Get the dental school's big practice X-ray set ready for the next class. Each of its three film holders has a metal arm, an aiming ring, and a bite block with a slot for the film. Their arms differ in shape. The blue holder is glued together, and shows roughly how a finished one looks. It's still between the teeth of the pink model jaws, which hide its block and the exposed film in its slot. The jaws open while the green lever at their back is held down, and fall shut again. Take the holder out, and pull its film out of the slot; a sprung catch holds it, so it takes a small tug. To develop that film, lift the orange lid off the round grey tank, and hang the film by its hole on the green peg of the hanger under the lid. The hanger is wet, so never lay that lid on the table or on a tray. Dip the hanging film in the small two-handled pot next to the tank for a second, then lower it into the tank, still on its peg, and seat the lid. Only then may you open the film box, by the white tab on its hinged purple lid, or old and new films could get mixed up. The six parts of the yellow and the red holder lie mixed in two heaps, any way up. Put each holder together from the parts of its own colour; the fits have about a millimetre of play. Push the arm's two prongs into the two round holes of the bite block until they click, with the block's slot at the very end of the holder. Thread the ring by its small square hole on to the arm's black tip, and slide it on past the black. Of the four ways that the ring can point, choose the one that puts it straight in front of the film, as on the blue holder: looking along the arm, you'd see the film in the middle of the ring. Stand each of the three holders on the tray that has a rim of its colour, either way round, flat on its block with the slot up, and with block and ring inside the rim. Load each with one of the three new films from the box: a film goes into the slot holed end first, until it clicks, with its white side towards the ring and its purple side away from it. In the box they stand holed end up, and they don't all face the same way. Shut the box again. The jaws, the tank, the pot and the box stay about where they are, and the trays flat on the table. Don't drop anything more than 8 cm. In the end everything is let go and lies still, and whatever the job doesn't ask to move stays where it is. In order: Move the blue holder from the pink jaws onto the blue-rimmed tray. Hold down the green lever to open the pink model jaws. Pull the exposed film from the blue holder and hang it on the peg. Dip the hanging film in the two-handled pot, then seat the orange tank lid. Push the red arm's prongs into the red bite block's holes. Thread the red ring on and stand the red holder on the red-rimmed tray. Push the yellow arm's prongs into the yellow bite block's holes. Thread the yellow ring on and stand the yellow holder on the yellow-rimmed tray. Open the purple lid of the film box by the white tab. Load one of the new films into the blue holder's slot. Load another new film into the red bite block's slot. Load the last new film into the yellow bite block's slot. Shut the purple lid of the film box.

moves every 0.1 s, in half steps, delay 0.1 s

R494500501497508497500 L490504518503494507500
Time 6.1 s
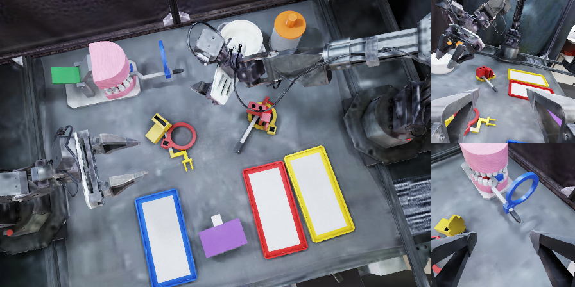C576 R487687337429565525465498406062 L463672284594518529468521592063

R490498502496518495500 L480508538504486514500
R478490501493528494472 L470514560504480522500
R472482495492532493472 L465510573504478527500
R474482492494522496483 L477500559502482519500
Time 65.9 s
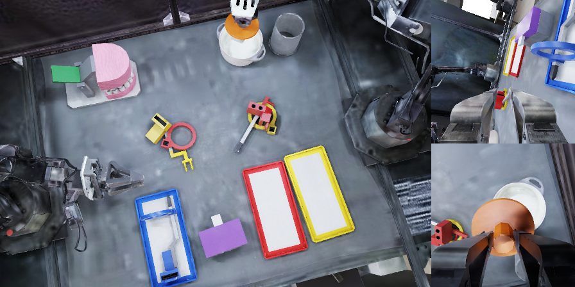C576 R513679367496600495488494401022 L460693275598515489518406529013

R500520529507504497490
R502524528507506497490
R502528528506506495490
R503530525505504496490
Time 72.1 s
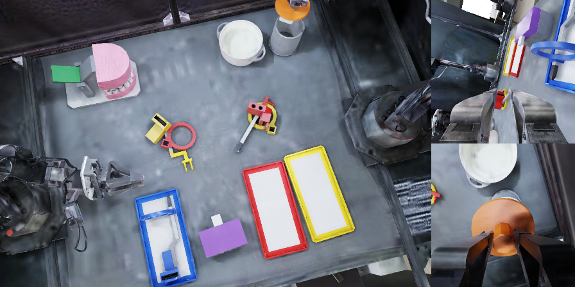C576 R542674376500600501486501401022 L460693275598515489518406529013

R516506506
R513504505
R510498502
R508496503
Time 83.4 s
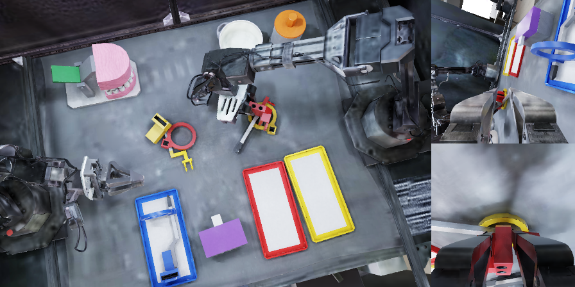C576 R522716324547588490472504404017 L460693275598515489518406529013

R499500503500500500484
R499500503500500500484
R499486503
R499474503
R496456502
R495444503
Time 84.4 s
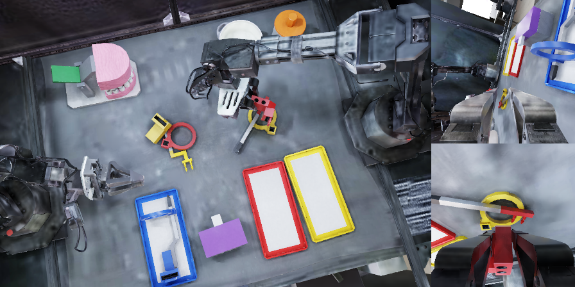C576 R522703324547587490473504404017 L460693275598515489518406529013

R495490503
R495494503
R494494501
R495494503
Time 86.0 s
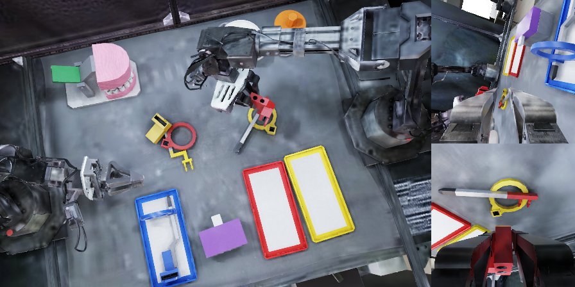C576 R521695322548585478454504411017 L460693275598515489518406529013

R493492479488544484490
R494498478487542482490
R494502478487542482490
R492504477488542484490
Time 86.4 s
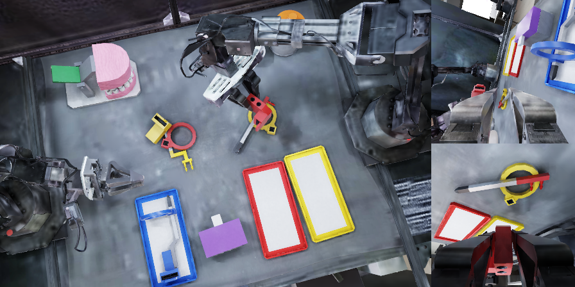C576 R520692318546580461432504427017 L460693275598515489518406529013

R494506477488542484490
R494508477487544482490
R497510475486544480490
R497512475487544482490
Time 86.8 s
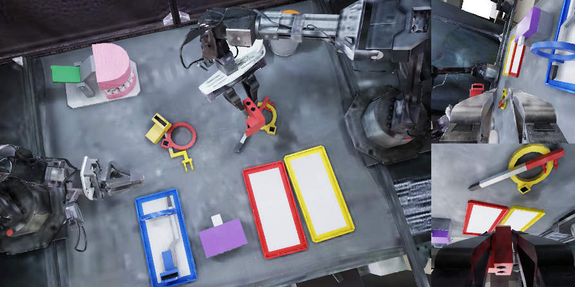C576 R518691315540574446416507447017 L460693275598515489518406529013

R497512475487544482490
R495510476488544484490
R495506476488544484490
R495504474489544485490
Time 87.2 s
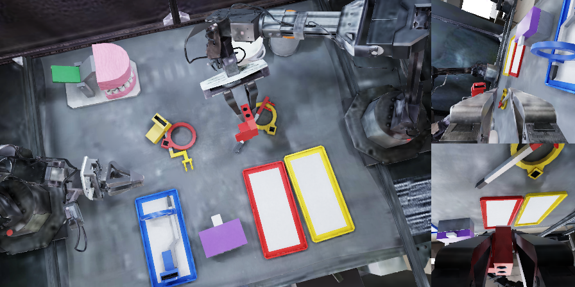C576 R517693311531567432406513470017 L460693275598515489518406529013

R495504476489544485490
R494506477487544486490
R494508477486546484490 L514492511494496501500
R494508477488546484490 L524486520486492502500
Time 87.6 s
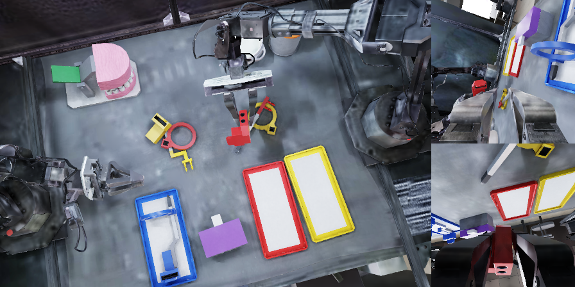C576 R516693307517561423402520495017 L460693275598516490518407531013

R494510477489546485490 L543482535479486503540
R494510477489544485490 L557480547476484505540
R494512477489544485490 L565490556471482504536
R494512478488544484490 L570500560471480504516
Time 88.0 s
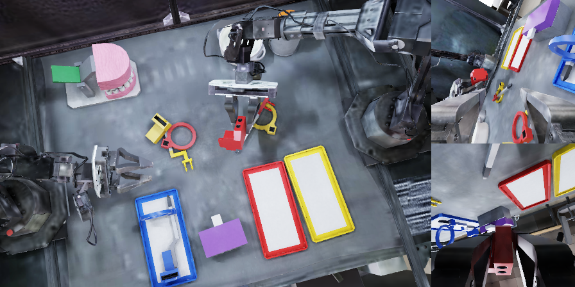C576 R514694303500556417406528519017 L467692282598519497518414547055

R497510484491532489490 L551500540481486502506
R496510486491530489490 L553510535485490500500
R497514484491536486490 L561518536483488501500
R498514486492530488490 L553514529485490500500
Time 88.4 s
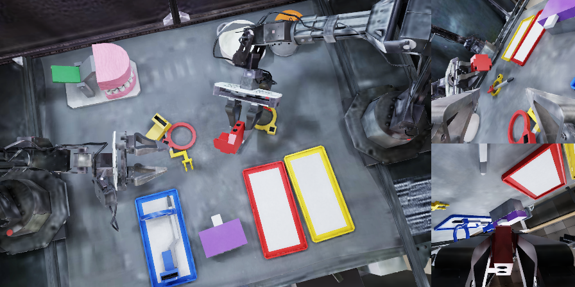C576 R513695300487553416413535536017 L475696290597522503516422560061

R496514482491532486490 L554514521489494501500
R495516480488536484490 L558516522491494500500
R495520474488542484490 L561512518495496498500
R496522471488544484490 L558506511
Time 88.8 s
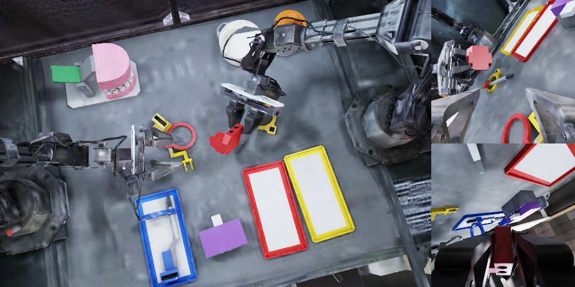C576 R512696298472551419425542552017 L483701293597525506515426566061

R494524472489544481490 L542496505
R496524471487544482490 L525490502
R495526474487544482490 L516488501
R495528474489544481490 L513486500
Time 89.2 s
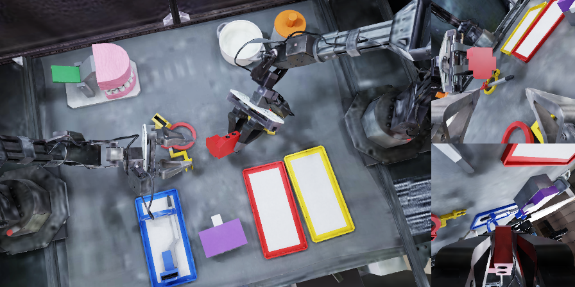C576 R510698294456549425444550566017 L486702294597525506515427566061

R494528477489542481490 L513486500
R493526481490536483490 L513484500
R496526482491530484490 L511486499
R501522488494520487490 L506490499
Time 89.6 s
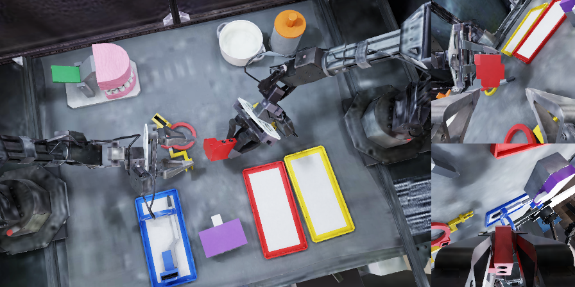C576 R507700291445549433462556573017 L487701294597524506514426566061

R502520490495514489490 L502492499
R498520490495514489490 L501494502
R495520489495514489490 L501496502
R497520488495512489490
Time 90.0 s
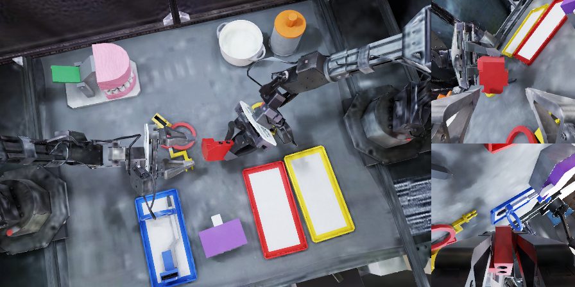C576 R505701289439550438471559576017 L488701294597523506514426566061

R503520492496508491490
R506520495497504493490
R507518497497502495490
R509520496497502495490
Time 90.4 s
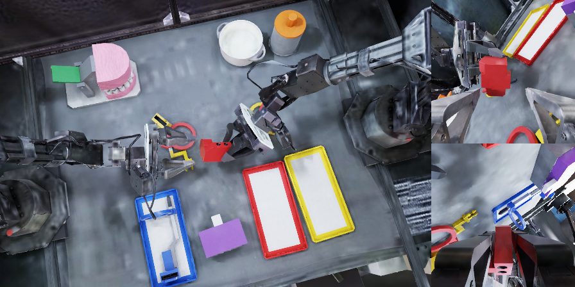C576 R504700289438550440474560576017 L488700294597523506514426566061

R509520496497500495490
R511522495499500494490
R509518496499500494490
R507514497
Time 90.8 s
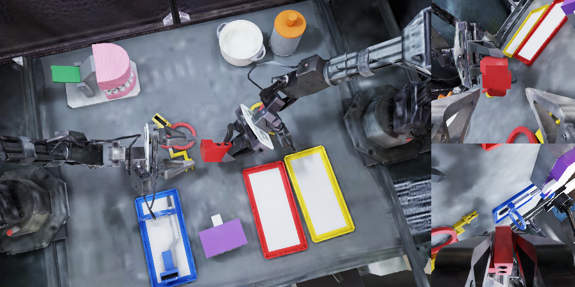C576 R505702289438550440475561576017 L488700294597523506514426566061

R504510500
R503506501
hold
hold
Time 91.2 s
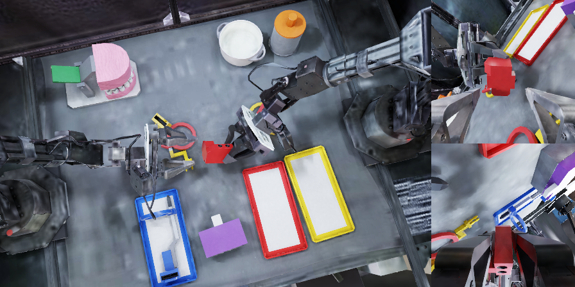C576 R505703288439551439476561576017 L488700294597523506514426566061

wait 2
L513502500
L523504503
L527508501
L523514498
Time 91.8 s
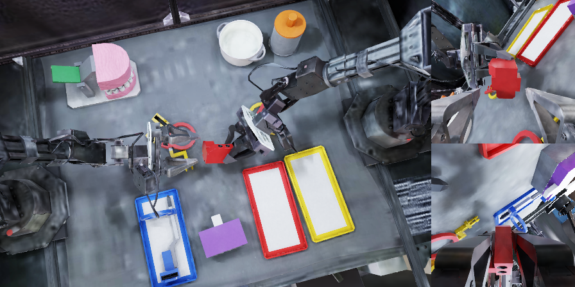C576 R505703288439551439476561576017 L491699295597522506513425565061

L521514497
L519514498499502503500
L514514498
L514512498
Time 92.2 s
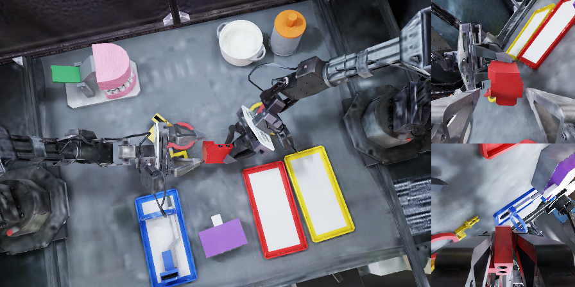C576 R505703288439551439476561576017 L494700295597522506513425565061

L516512497
L514512496500502504500
L507512497
L503510497
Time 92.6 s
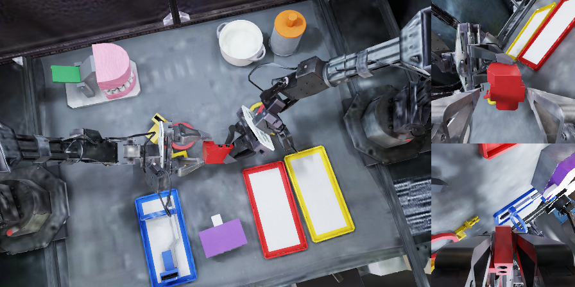C576 R505703288439551439476561576017 L496701295597523506514425565061

L502510495
L502508495
L502508495
L501506497
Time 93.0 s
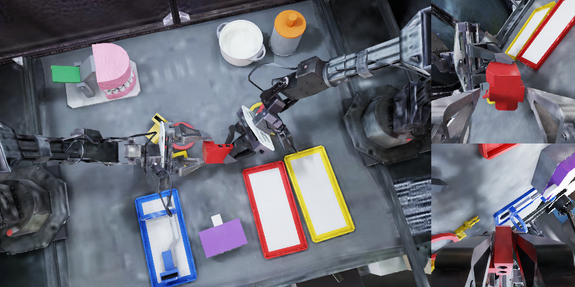C576 R505703288439551439476561576017 L496701295597523506514425565061

L499504498500502500460
L499504498500502500460
L500500500500500500460
L500498500499500498460
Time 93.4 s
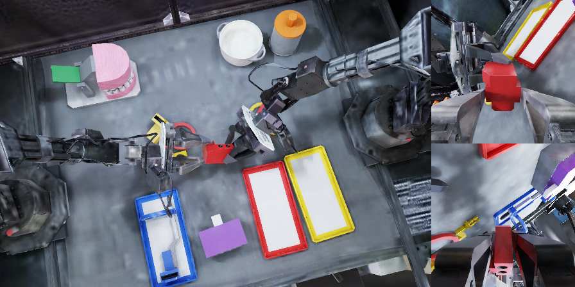C576 R506703288439551439476561575017 L497702295597524505515425565043

L501498502500500500460
L501500502500500500460
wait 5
R498500501500500500516
R500500500500500500516
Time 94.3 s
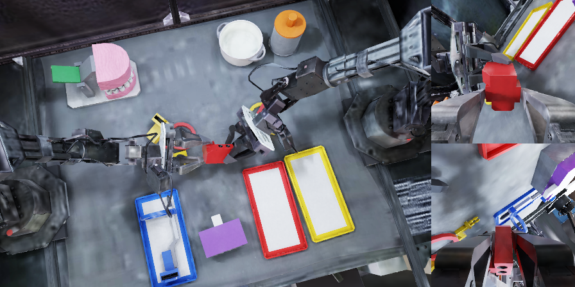C576 R506703288439551439476561575018 L497702295597524504515426565043

R499498498500500500513
R499500498
hold
hold
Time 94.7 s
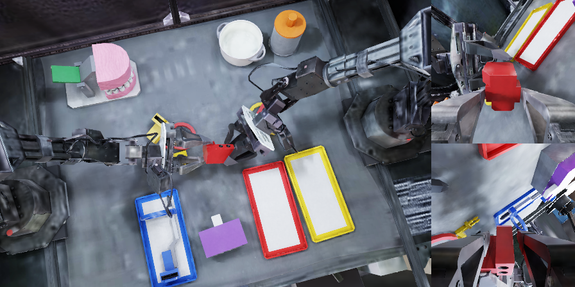C576 R506703288439551440477561576031 L497702295597524504515425565043

hold
R512488512
R525476526
R548470537503498501500
R562474544505496502500
R572486542517488499500
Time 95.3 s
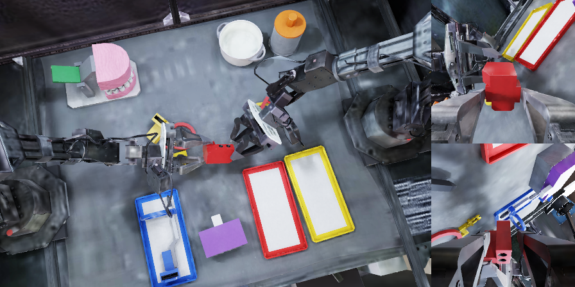C576 R512699293440552439475560576031 L497702295597524504515425565043

R577496537527480496500
R567500535533476496496
R557504533536474497500
R546504532535472495500
